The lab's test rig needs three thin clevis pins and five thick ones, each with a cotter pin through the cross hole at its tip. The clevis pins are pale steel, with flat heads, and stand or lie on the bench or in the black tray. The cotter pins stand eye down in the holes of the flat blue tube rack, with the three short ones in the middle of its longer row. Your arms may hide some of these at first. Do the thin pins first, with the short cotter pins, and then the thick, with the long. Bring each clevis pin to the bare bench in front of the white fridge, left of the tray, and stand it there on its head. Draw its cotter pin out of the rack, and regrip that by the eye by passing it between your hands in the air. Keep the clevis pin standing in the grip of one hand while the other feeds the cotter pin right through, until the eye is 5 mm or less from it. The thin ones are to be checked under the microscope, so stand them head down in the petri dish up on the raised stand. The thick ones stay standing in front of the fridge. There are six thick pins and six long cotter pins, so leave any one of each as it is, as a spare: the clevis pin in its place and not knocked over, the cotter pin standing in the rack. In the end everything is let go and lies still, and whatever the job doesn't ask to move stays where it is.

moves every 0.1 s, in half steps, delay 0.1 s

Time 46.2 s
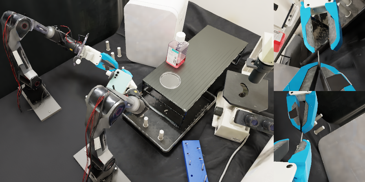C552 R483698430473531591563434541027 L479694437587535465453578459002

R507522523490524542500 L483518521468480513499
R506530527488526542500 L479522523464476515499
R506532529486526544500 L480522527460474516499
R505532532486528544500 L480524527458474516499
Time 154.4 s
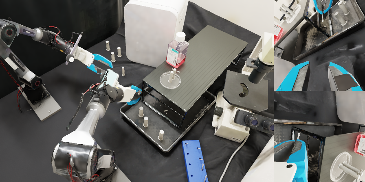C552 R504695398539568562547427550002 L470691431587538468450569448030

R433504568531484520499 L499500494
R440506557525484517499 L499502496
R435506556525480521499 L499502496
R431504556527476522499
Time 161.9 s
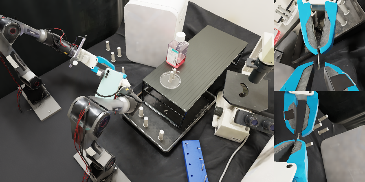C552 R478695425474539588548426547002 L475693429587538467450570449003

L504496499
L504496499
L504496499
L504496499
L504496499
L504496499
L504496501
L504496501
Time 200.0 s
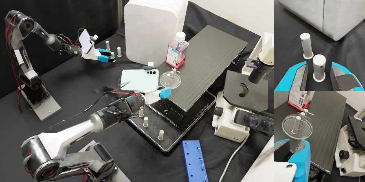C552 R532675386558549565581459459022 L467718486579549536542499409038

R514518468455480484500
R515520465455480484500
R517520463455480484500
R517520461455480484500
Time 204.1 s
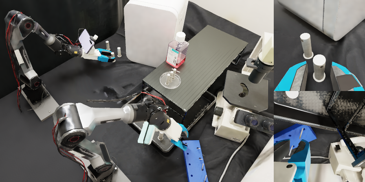C552 R555705340554584508536468588022 L467718486579549536542499409038

R503508504496498499492 L500500500500500500462
R503516510492498497492 L500500498500500500462
R510530513490498497500 L500500498500500500477
R518540514488498498500 L500500500500500500483
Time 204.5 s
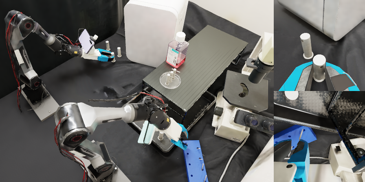C552 R555707341554584506536471589015 L467718486579549536542499409018

R522538509492498497500 L502490498500502500483
R521532505 L505480495498502500483
R514518502 L518470485498510498490
R508508501 L531462479497514496490
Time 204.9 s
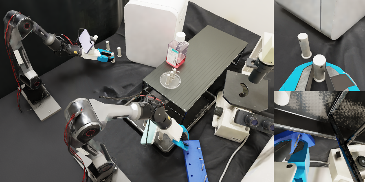C552 R558714343555584503534474591015 L467717484580551534539499408018

R504500497 L548462467497524494490
R501500496 L558468457497532494490
R501500496 L560476453497536496490
R499500496 L563484448497538496490
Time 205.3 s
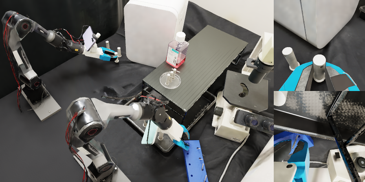C552 R559714343555583503534474591015 L475712478585549520524499403018

R499500496 L559490449495536497490
L556494452495534497490
L552496454498532498490
L548498457498530498490
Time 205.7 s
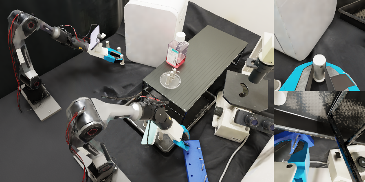C552 R559714342555583503534474590015 L484712472587549503505498400018

L543500459498528498490
L539500464498524498490
L536502467498522498490
L534504469498520498490
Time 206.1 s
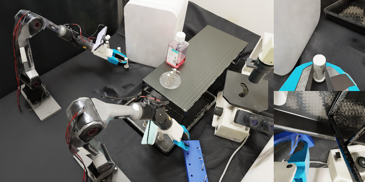C552 R559714342555583503534474590015 L490713467586550491490499400018

L529506474500518498490
L525508478500514498490
L520506483498510498490
L516506488498508498490
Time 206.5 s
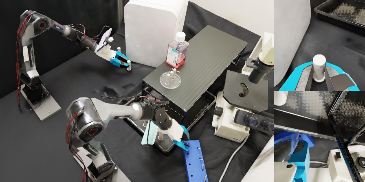C552 R559714342555583503534474590015 L493715464585550484482500402018

L514506488498506498490
L515506490
L513508490500504498490
L511506492
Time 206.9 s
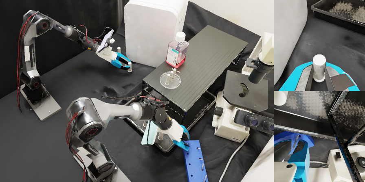C552 R559714342555583503534474590015 L494717463584551482480499402018

L512502496
L510498499
L508498499
L508498499
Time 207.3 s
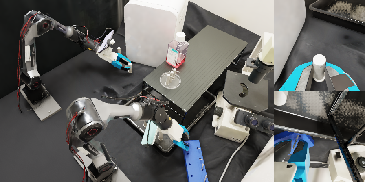C552 R559714342555583503534474590015 L494718462584550481479500402018

L508498499
L508498499
L506498499
L504498497
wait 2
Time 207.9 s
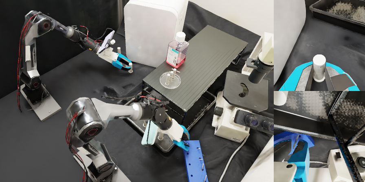C552 R559714342555583503534474590015 L495718462585550481479499402018

hold
hold
R504500497500500500485 L500500500500500500514
R506502497500500500485 L500500500500500500514
R506502497 L492494501500498500511
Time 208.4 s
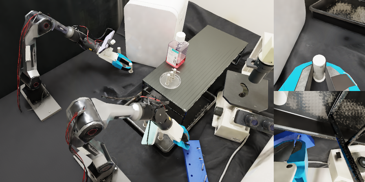C552 R559714342555583503535474590002 L495717462585549481479499402030

R504502501 L480494505
R504502501 L467484509502492502500
R504502501 L457476508502490502500
R504494501 L453472511504490501500
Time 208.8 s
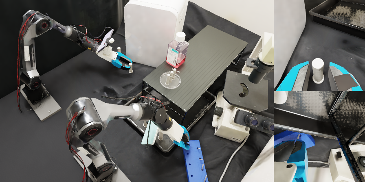C552 R559714342555583503535474590002 L493713462586548483480500402030

R504488501 L456470515504488499500
R504480501 L463476511504490499500
R504472501 L469482509504492501500
R506460501 L479494507502494502500
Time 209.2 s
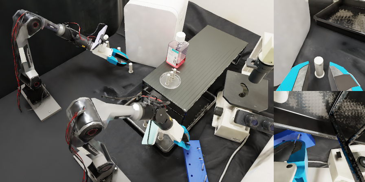C552 R559713342554584502534475591002 L488706463588546488484504401030

R507452503 L483502507
R507462505 L485510506
R507464507 L487512506
R505466507 L489512506
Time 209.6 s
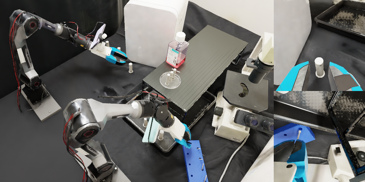C552 R559708341554584502535476591002 L488705463588546488485504401030

R505464507 L489512506
R505466507 L491510507
R505470507 L493508507
R505470507 L495506505
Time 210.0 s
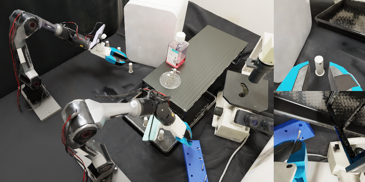C552 R559705341554584502535476591002 L487706463588546489486504401030

R505470507 L497506505
R503470508 L498506502
R503476508 L498504502
R505482509
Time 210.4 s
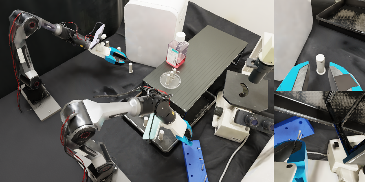C552 R559702341554584502535476591002 L487706464588547490486504401030

R505486509
R505486509
R505486509
R505486509
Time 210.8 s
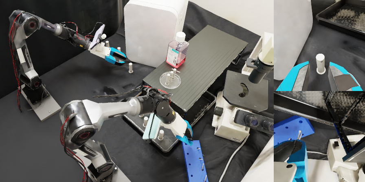C552 R559702341554584502535476591002 L486706464588547490486504401030

R503490508
R503494506
R501496504
hold
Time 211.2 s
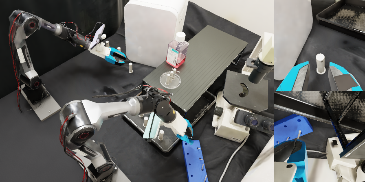C552 R560700342555584503535475590002 L486706464588547490486504401030

hold
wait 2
R490500512504500499498 L499498494504504499500
R479498521510502499498 L498496488508506499500
R461500540518502497498 L495492479516512496500
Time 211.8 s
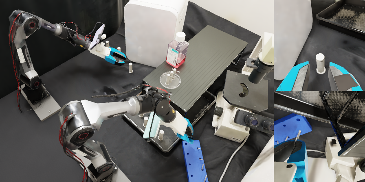C552 R559699343556583504533473590002 L486707464587547490486505401030

R447506550524504499498 L492488471521516495500
R438506560528502498498 L491482465525520492500
R436504564532502497498 L493478463527522490500
R440504561530502500498 L495476462525522490500
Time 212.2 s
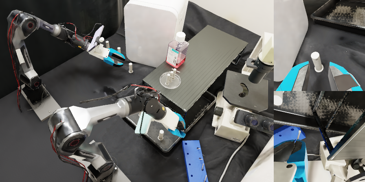C552 R550699352557581515533460586002 L485706460587547488478517404030

R440502561530500500498 L494476460525522490500
R440502563533498501498 L494476460525522488500
R436502564533498501498 L494476458527522488500
R456504545523500503498 L497478466519518491500
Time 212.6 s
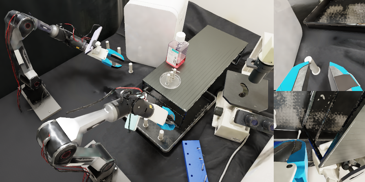C552 R540698362557577529532446578002 L483704455588546485468531410030

R454502547525498504498 L495476468519516489500
R453500549527496502498 L495476464521518489500
R440500561531494504498 L494476458527522488500
R456504545523496505498 L498478470519516489500
